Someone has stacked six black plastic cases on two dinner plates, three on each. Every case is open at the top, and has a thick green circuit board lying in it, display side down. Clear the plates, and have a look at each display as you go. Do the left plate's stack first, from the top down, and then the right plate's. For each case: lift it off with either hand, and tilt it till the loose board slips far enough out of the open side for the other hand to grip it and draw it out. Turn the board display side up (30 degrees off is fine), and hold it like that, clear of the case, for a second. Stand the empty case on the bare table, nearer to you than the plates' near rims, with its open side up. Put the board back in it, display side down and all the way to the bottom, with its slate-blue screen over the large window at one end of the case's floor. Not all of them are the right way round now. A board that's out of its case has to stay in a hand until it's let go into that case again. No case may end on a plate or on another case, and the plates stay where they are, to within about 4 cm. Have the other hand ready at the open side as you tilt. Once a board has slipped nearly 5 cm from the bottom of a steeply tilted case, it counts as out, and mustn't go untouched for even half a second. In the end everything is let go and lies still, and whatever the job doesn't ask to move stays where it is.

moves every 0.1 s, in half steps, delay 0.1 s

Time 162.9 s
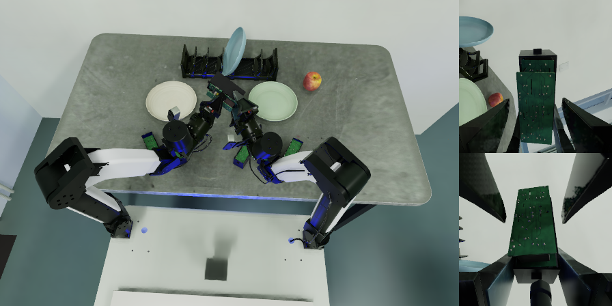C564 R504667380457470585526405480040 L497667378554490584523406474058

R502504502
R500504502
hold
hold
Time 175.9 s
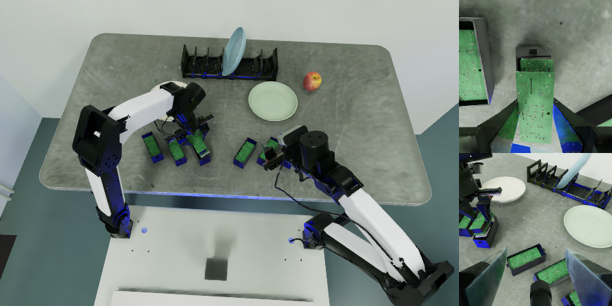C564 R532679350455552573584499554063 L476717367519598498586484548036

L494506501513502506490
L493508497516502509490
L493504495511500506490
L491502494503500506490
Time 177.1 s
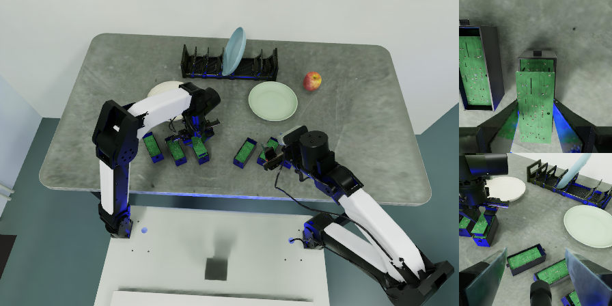C564 R532679350455552573584499554063 L475722367495600496589507545036

L493500495
L493500497
L493500497
L495500497
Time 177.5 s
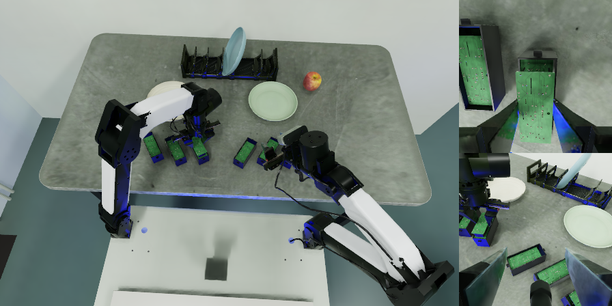C564 R532679350455552573584499554063 L475722367493600495589509545036

L495500497
L497500496
L498500498
hold
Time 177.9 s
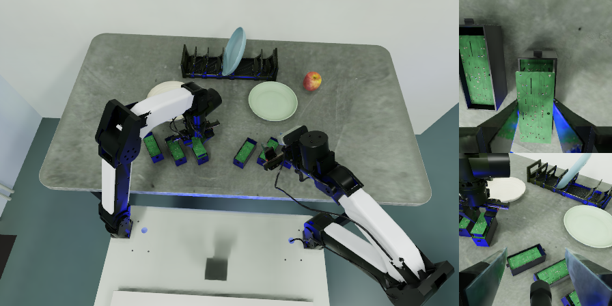C564 R532679350455552573584499554063 L474722367492600495588510546036

hold
L500500500500500500529
L500500500500500500529
L500500500500500500525
L500500500500500500506
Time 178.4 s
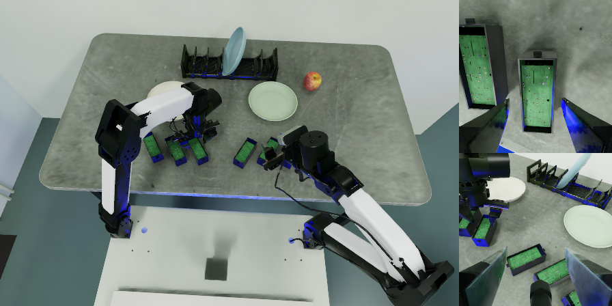C564 R532679350455552573584499554063 L474722367492599494588510546061

hold
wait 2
L500454500
L500406500
L500376498
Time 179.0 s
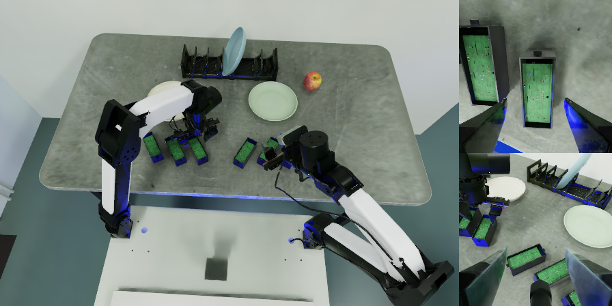C564 R532679350455552573584499554063 L474720367491599494588510546064

L497376493
L492428489
L492476489
L497502493
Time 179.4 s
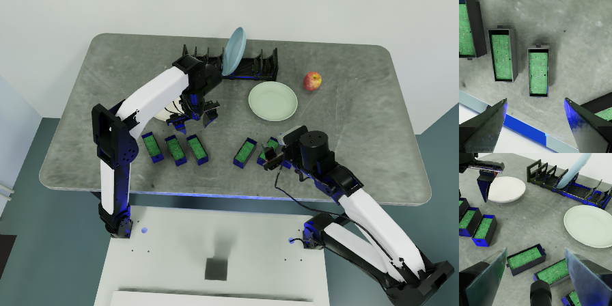C564 R532679350455552573584499554063 L474698367492600496589509546064

hold
hold
hold
hold
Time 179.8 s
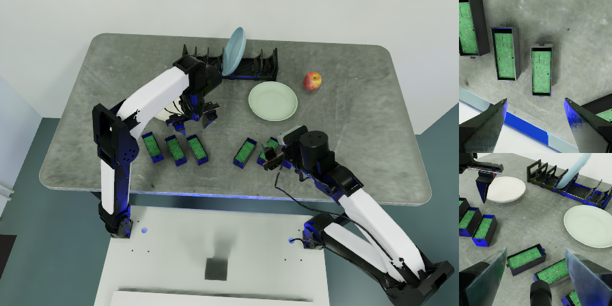C564 R532679350455552573584499554063 L474698367491599495588510546064

hold
hold
hold
hold
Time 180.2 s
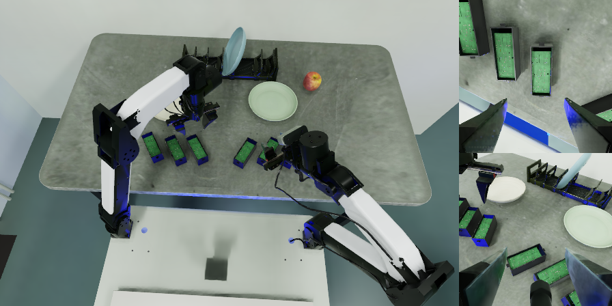C564 R532679350455552573584499554063 L474698367491599495588510546064

hold
hold
hold
hold
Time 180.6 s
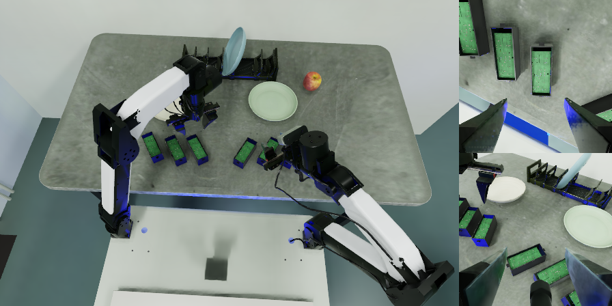C564 R532679350455552573584499554063 L474698367491599495588510546064

done
